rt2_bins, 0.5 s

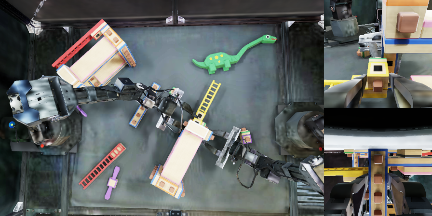R -22 -104 53, 44 88 -17, -89 45 0, 31. L 26 -58 89, -45 -86 -24, -88 47 0, 30. Camera -6 5 862, 10 6 -99, 0 -100 -6

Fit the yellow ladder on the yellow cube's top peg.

0 127 128 128 128 128 128 255 138 130 127 129 129 130 255
